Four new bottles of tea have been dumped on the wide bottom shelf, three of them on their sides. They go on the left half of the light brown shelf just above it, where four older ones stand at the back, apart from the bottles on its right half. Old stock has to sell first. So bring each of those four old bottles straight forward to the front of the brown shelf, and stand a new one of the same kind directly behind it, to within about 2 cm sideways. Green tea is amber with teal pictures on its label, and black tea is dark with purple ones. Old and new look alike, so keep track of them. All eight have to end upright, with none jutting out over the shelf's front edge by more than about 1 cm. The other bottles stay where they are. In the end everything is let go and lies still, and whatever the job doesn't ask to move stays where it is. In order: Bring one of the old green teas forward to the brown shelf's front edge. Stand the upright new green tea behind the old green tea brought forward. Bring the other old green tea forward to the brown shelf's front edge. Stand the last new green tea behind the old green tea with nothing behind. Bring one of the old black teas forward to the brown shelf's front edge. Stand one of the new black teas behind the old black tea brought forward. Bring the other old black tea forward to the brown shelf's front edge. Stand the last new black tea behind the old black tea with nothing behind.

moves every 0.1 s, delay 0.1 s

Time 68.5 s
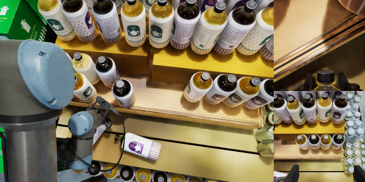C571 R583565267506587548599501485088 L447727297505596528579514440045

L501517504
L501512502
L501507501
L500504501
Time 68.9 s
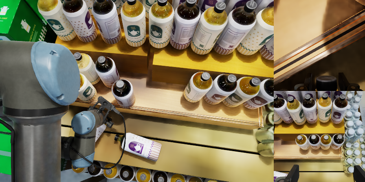C571 R583565267506587548599501485088 L447732298505596528579514440045

L500505501500501500460
L500504500500501500460
L501502500500500500460
L500500500500500500469
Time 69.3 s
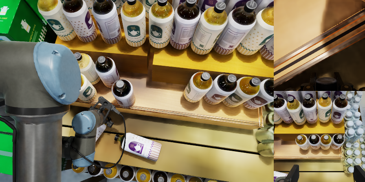C571 R583565267506587548599501485088 L447733298505596528579514440031

L500494499499500500469
L500488498499500500469
L499483498498500500490
L499483499
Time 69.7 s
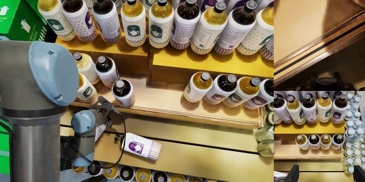C571 R583565267506587548599501485088 L447730298505596527579513440031

L499483499498500500490
L500483499498500500490
L500483499498500499490
L500484499498500499490
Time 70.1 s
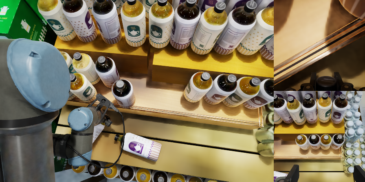C571 R583565267506587548599501485088 L447724297505597525579511439031

L499485499
L499484499498500500490
L499483498
L500483499498500500490
